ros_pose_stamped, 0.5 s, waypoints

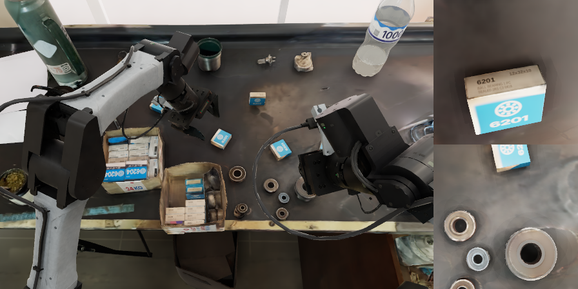R 246 -165 190, 48 14 -87, 27 -96 0, 59. L 413 50 65, -5 -44 -90, 84 -51 21, 67. Camera -3 0 708, 49 3 -87, 2 -100 -3
right_pose: {position: {x: 0.2459, y: -0.1654, z: 0.1897}, orientation: {x: -0.957, y: -0.133, z: -0.255, w: 0.035}}
right_gripper: {position: 0.0592}
left_pose: {position: {x: 0.4128, y: 0.0496, z: 0.0648}, orientation: {x: 0.859, y: 0.458, z: -0.130, w: 0.189}}
left_gripper: {position: 0.0665}

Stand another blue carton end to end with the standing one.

right_pose: {position: {x: 0.2429, y: -0.1681, z: 0.1954}, orientation: {x: -0.954, y: -0.151, z: -0.255, w: 0.039}}
right_gripper: {position: 0.0594}
left_pose: {position: {x: 0.4088, y: 0.0359, z: 0.0667}, orientation: {x: 0.850, y: 0.468, z: -0.148, w: 0.190}}
left_gripper: {position: 0.0666}
